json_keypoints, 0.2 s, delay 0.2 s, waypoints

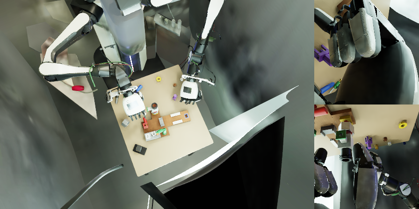R 397 -64 145, 11 73 -67, -99 17 2, 47, tips 42 109 67, 46 37 74, 22 75 5, 35 74 -9, 46 75 -28. L 408 215 20, -15 -16 -97, 77 -64 -1, 26, tips 39 -100 72, 39 -48 74, 22 -73 14, 36 -74 -2, 51 -73 -16. Camera 766 -135 1452, -26 10 -96, 37 93 0
{"right": {"points": [383.2, -151.5, 226.0, 429.5, -69.3, 144.8, 363.9, -58.2, 145.9], "thumb": [42.4, 109.3, 67.3], "index": [45.8, 37.5, 73.9], "middle": [21.8, 74.6, 5.2], "ring": [35.1, 74.4, -8.8], "little": [46.2, 74.6, -28.1]}, "left": {"points": [426.7, 234.3, 137.2, 425.8, 199.8, 19.9, 390.5, 229.2, 20.6], "thumb": [38.9, -100.0, 72.2], "index": [39.2, -47.8, 73.6], "middle": [22.0, -73.2, 13.8], "ring": [35.5, -74.0, -1.8], "little": [50.5, -73.1, -16.0]}}

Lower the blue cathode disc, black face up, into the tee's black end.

{"right": {"points": [382.4, -152.2, 226.5, 432.1, -70.6, 145.4, 361.2, -58.4, 146.3], "thumb": [42.5, 108.4, 67.2], "index": [45.8, 38.3, 73.8]}, "left": {"points": [422.4, 227.8, 125.1, 422.6, 189.9, 8.3, 382.3, 222.2, 9.2], "thumb": [38.9, -99.8, 72.2]}}
